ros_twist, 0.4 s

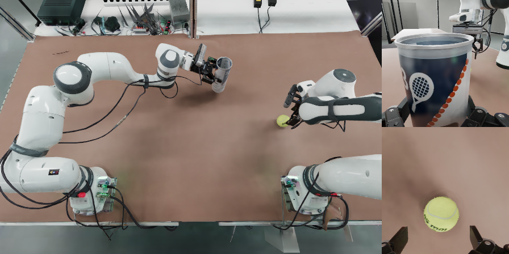R 315 -496 96, 0 0 -100, 87 -49 0, 86. L 521 -141 176, -24 -94 -25, -97 25 0, 74. Camera -54 19 936, 35 1 -94, 0 -100 -1

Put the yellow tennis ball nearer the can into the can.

right_twist: {linear: {x: 0.001, y: 0.001, z: -0.007}, angular: {x: 0.00, y: 0.00, z: 0.00}}
right_gripper: {position: 0.086}
left_twist: {linear: {x: 0.000, y: 0.000, z: 0.000}, angular: {x: 0.00, y: 0.00, z: 0.00}}
left_gripper: {position: 0.034}
